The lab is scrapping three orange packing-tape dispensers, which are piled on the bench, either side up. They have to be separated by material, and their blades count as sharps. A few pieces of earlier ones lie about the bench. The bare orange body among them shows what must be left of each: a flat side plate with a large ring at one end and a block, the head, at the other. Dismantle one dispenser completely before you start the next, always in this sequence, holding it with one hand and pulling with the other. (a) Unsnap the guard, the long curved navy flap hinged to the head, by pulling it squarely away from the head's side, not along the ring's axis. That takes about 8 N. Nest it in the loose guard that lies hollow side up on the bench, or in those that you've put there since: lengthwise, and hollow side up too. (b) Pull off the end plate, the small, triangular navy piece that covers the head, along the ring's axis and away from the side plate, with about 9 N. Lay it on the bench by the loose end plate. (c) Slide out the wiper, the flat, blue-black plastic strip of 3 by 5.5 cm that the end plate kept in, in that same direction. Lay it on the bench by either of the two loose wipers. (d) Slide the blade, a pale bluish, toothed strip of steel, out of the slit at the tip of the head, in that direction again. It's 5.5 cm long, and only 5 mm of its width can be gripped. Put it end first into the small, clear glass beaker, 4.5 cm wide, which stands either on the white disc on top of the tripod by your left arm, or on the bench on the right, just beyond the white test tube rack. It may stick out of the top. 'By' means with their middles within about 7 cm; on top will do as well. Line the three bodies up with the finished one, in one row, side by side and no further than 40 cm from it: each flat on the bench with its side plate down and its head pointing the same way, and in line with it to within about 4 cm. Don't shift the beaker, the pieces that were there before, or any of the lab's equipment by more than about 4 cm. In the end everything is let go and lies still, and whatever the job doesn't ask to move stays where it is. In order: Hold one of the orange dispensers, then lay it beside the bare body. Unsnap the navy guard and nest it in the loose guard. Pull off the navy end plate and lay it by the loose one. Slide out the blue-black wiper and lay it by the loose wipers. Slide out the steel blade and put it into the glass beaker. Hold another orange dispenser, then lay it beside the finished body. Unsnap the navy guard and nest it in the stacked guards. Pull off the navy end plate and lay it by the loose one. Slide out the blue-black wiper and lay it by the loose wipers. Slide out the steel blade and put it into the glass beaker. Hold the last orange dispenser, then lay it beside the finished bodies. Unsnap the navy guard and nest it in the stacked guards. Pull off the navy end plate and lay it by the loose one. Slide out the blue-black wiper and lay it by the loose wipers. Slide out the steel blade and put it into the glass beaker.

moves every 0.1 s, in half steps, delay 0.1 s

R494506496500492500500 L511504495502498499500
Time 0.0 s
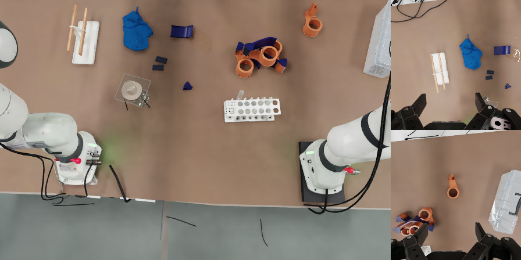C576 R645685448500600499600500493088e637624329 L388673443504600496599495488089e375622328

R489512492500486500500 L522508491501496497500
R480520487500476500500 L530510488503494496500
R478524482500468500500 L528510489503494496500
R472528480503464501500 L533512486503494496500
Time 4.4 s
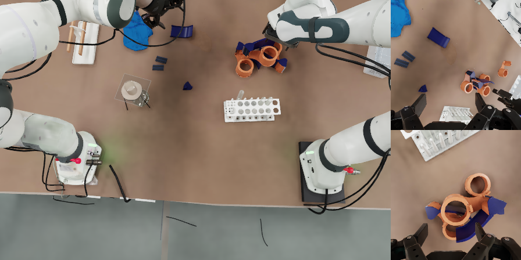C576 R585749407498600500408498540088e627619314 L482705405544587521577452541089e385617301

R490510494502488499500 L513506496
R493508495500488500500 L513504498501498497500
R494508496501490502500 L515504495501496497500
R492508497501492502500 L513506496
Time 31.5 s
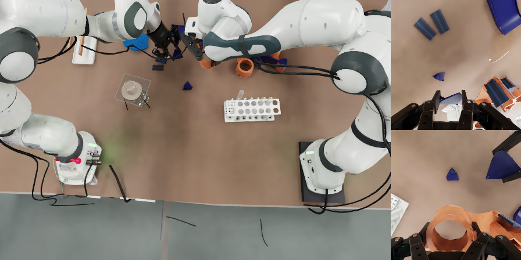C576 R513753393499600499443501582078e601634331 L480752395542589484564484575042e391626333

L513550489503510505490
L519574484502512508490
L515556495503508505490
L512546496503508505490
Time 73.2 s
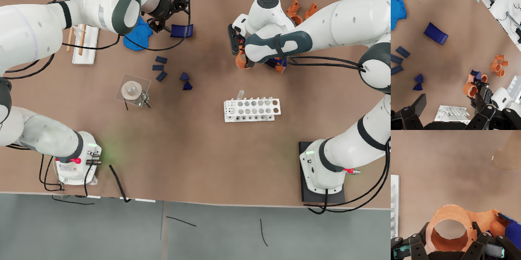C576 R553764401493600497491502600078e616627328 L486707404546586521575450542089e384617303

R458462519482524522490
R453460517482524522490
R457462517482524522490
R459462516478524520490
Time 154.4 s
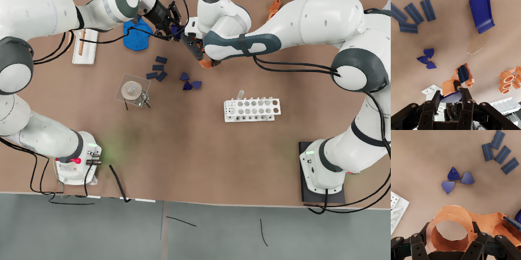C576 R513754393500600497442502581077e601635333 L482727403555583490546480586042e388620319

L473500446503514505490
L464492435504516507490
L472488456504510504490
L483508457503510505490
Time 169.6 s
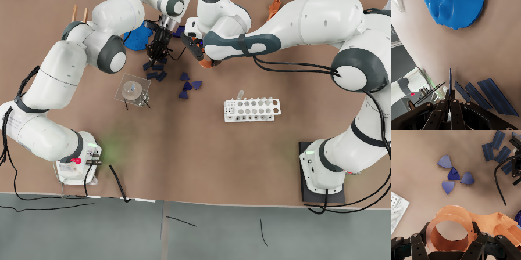C576 R513754393500600497442502581077e601635333 L446779398455552427562577516003e418689367

hold
L499500503500502500514
L498500501500502500511
L498502501501500502510
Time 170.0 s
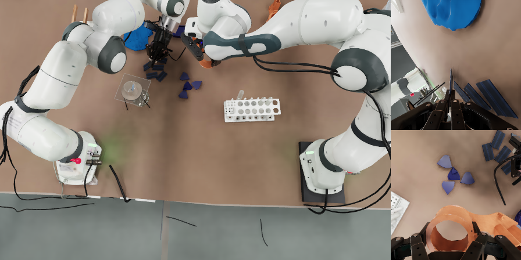C576 R513754393500600498442502581077e601635333 L446780398455552428562577516013e418689367

hold
hold
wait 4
L526478503
L550456507
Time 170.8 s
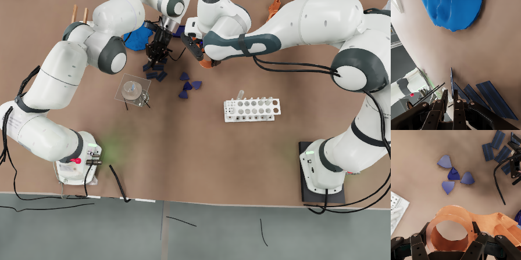C576 R513754393500600498442502581077e601635333 L448777399455552428562577517014e419689366

L552436510510494497493
L536436509520488495493
L512434507527480491495
L504436500527478491500
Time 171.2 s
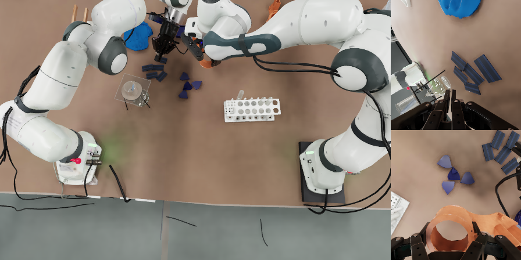C576 R513754393500600498442502581077e601635333 L455765402462562432563572531007e418680364

L506450495527478491500
L504452496527476491500
L504444500529476490500
L504442498528474489500
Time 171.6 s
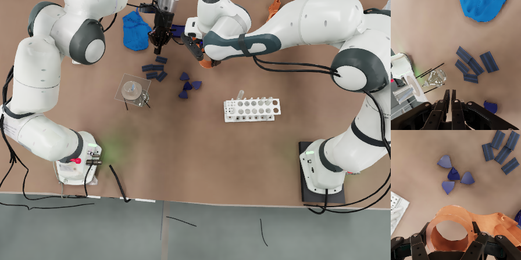C576 R513754393500600498442502581077e601635333 L458751403480579442559557558007e409651354

L505446497526474489500
L505448497526474489500
L506444499525474488500
L506444499524474486500
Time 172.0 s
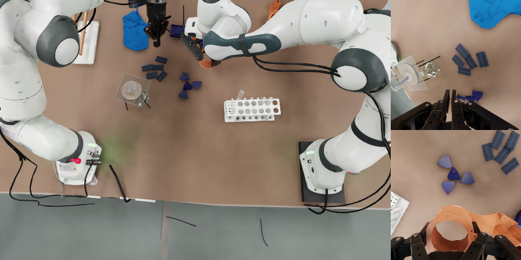C576 R513754393500600498442502581077e601635333 L460740404495589454551541575007e401636344

L513450505522474487500
L523456511522474487500
L538470519520472486500
L545484524519472484500
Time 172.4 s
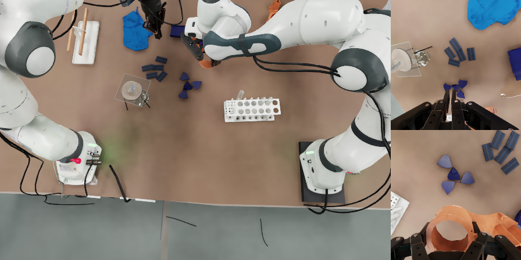C576 R513754393500600498442502581077e601635333 L465730407513595470537523590007e395627333

L550504529519472484500
L552510528521472483500
L545526523520474481500
L539538521517474480500
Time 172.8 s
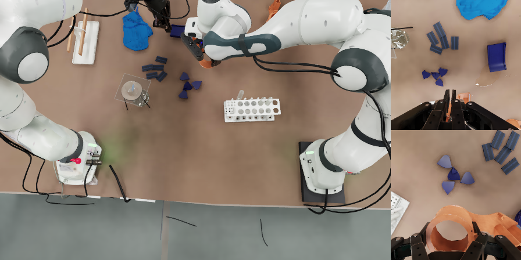C576 R513754393500600498442502581077e601635333 L476733415531594490518505598007e394625330

L534550515515472481500
L534548510515474481500
L519530502512484488500
L522514500504494496500
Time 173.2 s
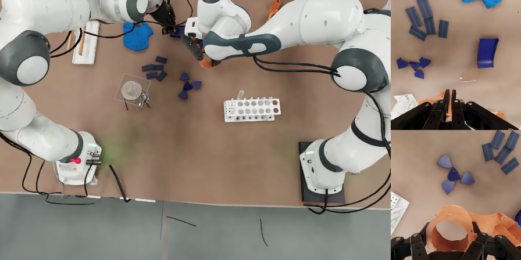C576 R513754393500600498442502581077e601635333 L481741417542591503503495600007e395626329

L530502501
L536504500500500500500
L524510499
L518504500
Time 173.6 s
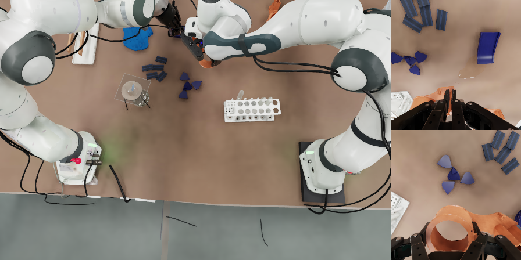C576 R513754393500600498442502581077e601635333 L487741417542591503502495600007e398627331

L517502498
L515504499502500499500
L513504498
L514502497
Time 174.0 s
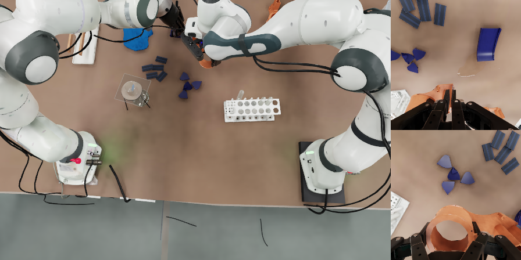C576 R513754393500600498442502581077e601635333 L490742417542590504502494600007e399628332

L514502497
L509504500
hold
hold
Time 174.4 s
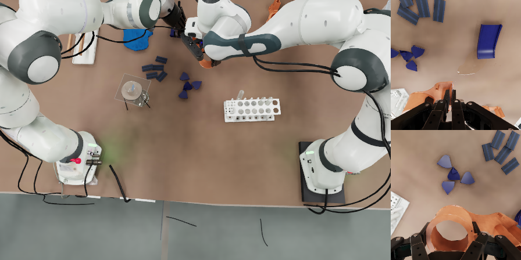C576 R513754393500600498442502581077e601635333 L492742417543590504502495600008e400628332

hold
hold
L502502499
L506504499
L509504500
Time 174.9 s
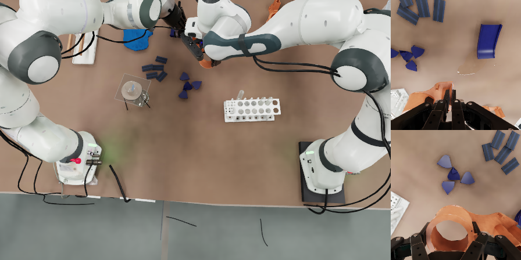C576 R513754393500600498442502581077e601635333 L492742417543590504502494600008e400628333

L510502502
L508500503
L504500500
L506502499
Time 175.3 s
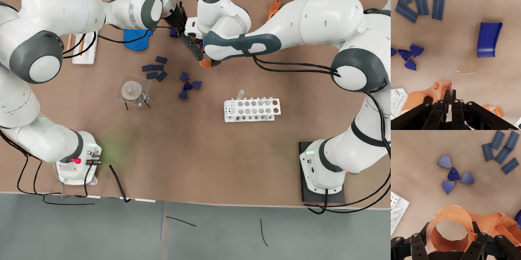C576 R513754393500600498442502581077e601635333 L494742417543590504502494600008e401629333

L509502500
L507502501500500500493
L505500502500500500493
L501500502500498500494
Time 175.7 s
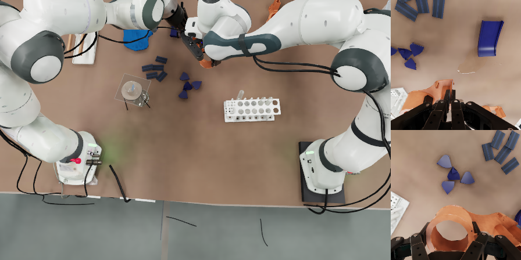C576 R513754394500600498442502581077e601635333 L495743417543590504502495600003e401629333

hold
hold
hold
hold
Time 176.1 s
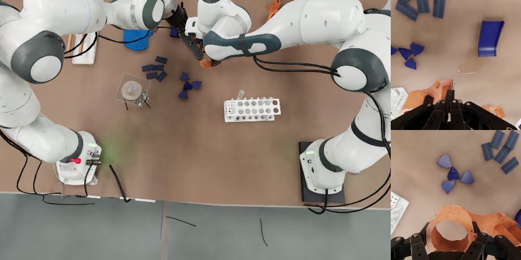C576 R513754394500600498442502581077e601635333 L495743417542590504501495600001e401629333

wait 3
L502488499
L502476499
L504458498
L504448496
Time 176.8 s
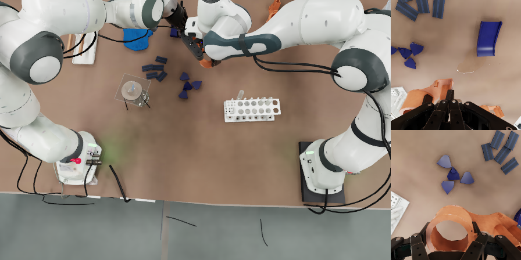C576 R513753393500600498442502581077e601635333 L495739417543590505501494600001e400628332

L502436495
L500426496
L498450496
L496486496
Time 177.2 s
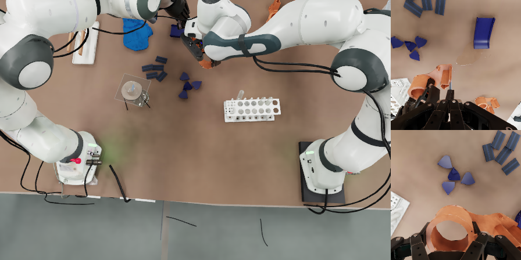C576 R513754393500600497441502581077e601635333 L496725417543590505501494600001e398626328

R502498504 L496514497
R504500503 L499506498
L498496496
L496498497
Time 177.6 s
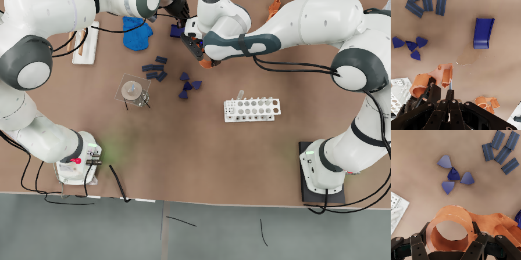C576 R513754393500600497442502581077e601635333 L496726417543590505501494600001e397625328

hold
hold
hold
hold
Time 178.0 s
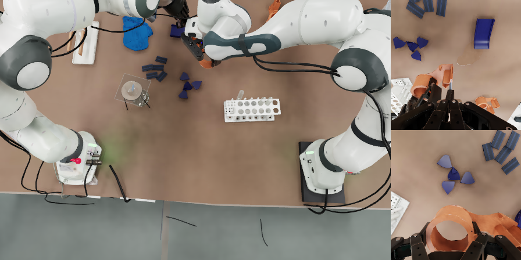C576 R513754394501600497442502582077e602636334 L495727416542591504503494600001e396624326

R517504521499506498490 L485500483498510501500
R534508541499510498490 L467500465498518501500
R545510556497512499490 L454498456496520500500
R542512553498512501490 L454498456497520499500
R538510550498514501490 L457500459496520502500
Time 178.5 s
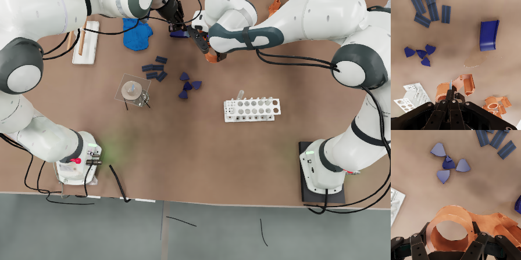C576 R522755403501600496449503586077e603636336 L487726408542591496516497599001e393622323

R539510552498514501490 L458500460498520501500
R541512556497514499490 L456498457496520500500
R543512555499512498490 L454498456496520500500
R522508531499506498490 L472498474497512499500
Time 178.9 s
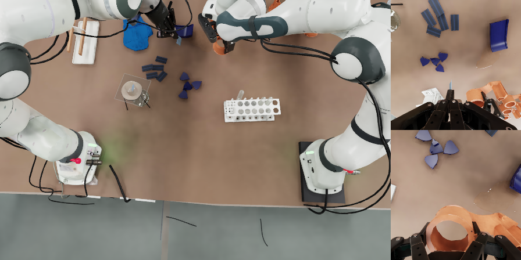C576 R531758414500600496458504591077e605638339 L478726399540591488531499595001e388620318

R522506531498506501490 L473498477499512498500
R531508540497512499490 L465502466497518499500
R550512560497514499490 L451500455496520500500
R527510536497508499490 L470494475499512498500
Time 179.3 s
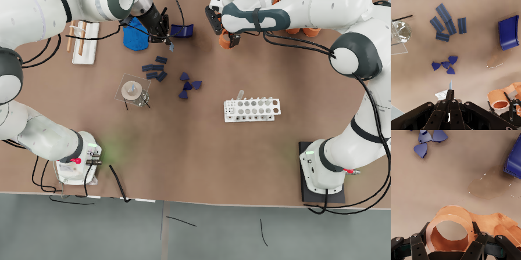C576 R539759423500600495465505594077e607640343 L471726393539590481542501591001e385619314

R519506529498508501490 L474498475499512498500
R529506537499512498490 L465504466496518497500
R549512558499514498490 L451500455495520498500
R527510536497508499490 L470496475499512498500
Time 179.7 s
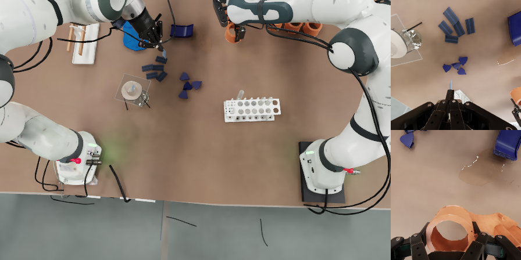C576 R546761432500600494473506596077e608642346 L464726386538589475552502585001e382618310

R520508531497506499490 L474498475499512498500
R528506540499510498490 L465504466496518497500
R550512560499514498490 L449500456495520498500
R529512537498508501490 L468496476499510498500
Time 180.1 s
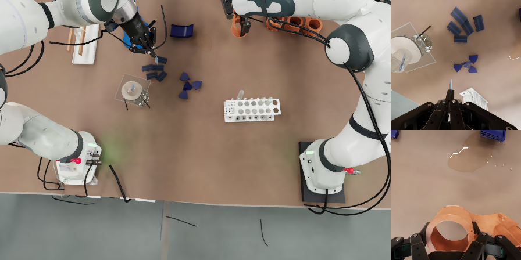C576 R554763441500600494480506598077e609646351 L456725378537587468562502578001e379617306

R520506531497508499490 L472498476499512498500
R528504538497512499490 L464502467496518497500
R547510559497514499490 L449502456494520496500
R529512537498508501490 L468498476499512498500
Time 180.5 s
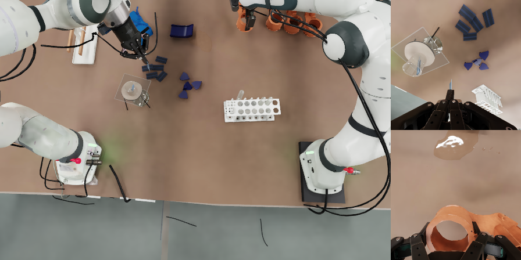C576 R560764449499600492487507599077e611650354 L450725372535586462571503571001e376616302

R522508531497506499490 L472500474499512498500
R527506536498510496490 L466500468496518497500
R545510556497514499490 L454500460496518496500
R528512538498508501490 L467498478498510496500
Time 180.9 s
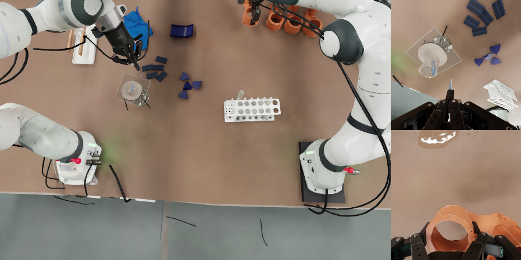C576 R567766457499600492495508600077e612655359 L443725365533584456578502562001e374616299

R517506525497504499490 L477500480498508496500
R512502521499506498490 L479500479496510497500
R522504527499508498490 L475500481497510499500
R520508523499506498490 L478498486499508498500
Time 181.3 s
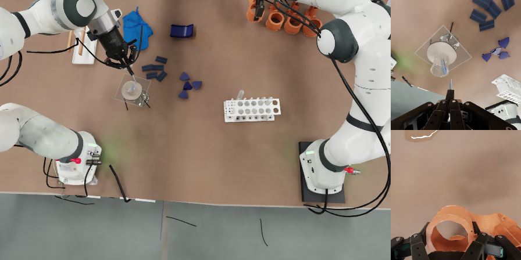C576 R571767463499600491499509600077e613661362 L438725360532582452583501556001e372616296

R510504515 L485500487
R506502513499504498490 L486502489499504498500
R510504511 L487500491
R512504512500504500490 L488500495498504501500
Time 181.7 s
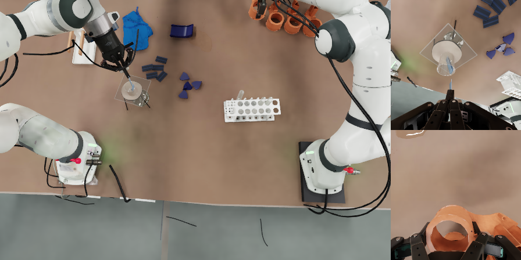C576 R573768465500600491501509600077e614664364 L436725358532581451584500554001e371617294

R511504513 L488500493500504500500
R509504513498504501490 L489500492500504500500
R504504507 L491500495
L494500501
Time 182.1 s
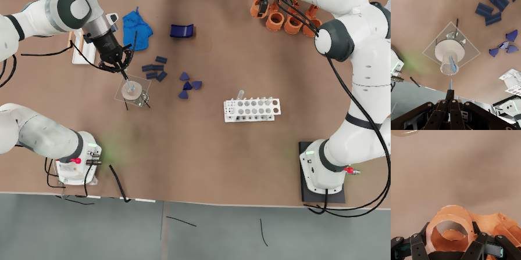C576 R574768467499600490503510599077e614665365 L435725357531581450585500552001e370617293

L497502504
L497502504
hold
hold
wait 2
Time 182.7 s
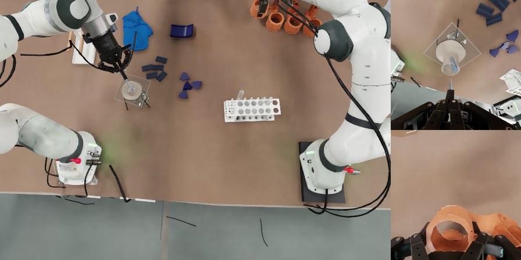C576 R574768467499600490503510599077e614666365 L434725357531581450585500552001e370617293

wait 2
R500520500 L493520495
R500540500 L486538489
R499556503 L488546490
R500552504 L496536496
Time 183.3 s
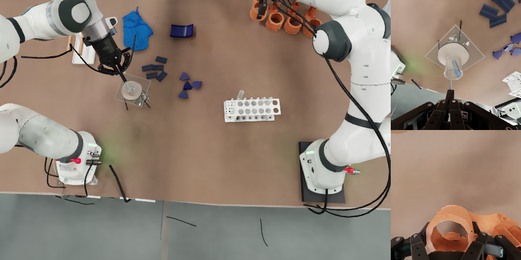C576 R574775467499599490503510599077e614668366 L432731356530581450585500552001e371617295

R499534503 L503522501
R499526503 L502520499
R499524503 L502518499
R499524503 L503512496
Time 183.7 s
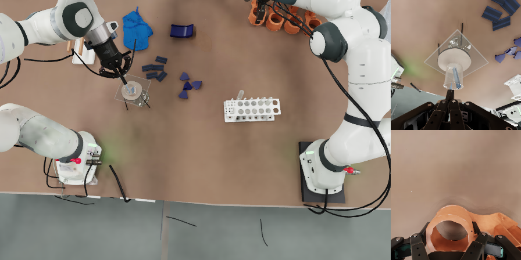C576 R574781467499599490503510599077e613672367 L432735356530581450585500552001e372616297

R499520503 L504508498
R499514503 L504510498
R500514504 L504510498
R500516504 L503510496
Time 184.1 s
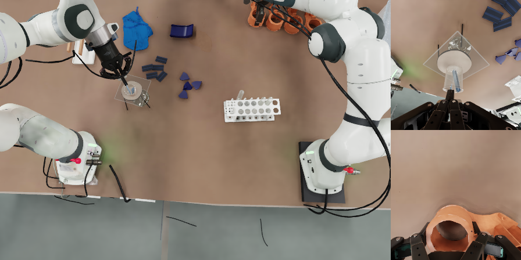C576 R574785467499599490503510599077e613674368 L432737356530581450585500552001e372616298

R499516503 L503508496
R501508502 L504506498
R500504500 L504502498
R500504500502500499514 L504500498500500500514
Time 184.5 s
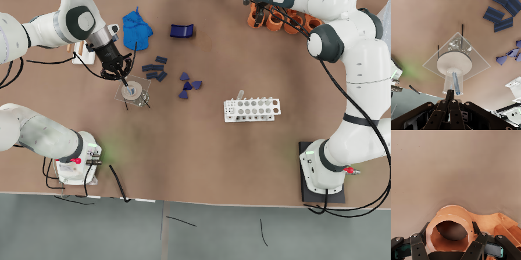C576 R574786467499600490503510599077e613675368 L432738356530581450585500552001e373616298

R500504500502500499512 L504500498499500498514
R500504500500500500512 L502500499499500498511
R501500502500500500505
hold
